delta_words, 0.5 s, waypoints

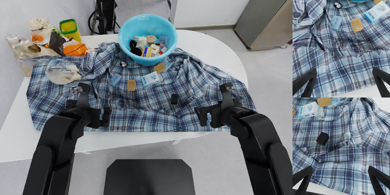R 237 443 214, -19 71 68, 96 0 27, 99. L -181 442 212, 15 71 69, 98 0 -21, 100. Base. Camera 568, 0 87 50, 100 0 0

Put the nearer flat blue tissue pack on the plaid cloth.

R right 0 L right 0 close 1 B525502501
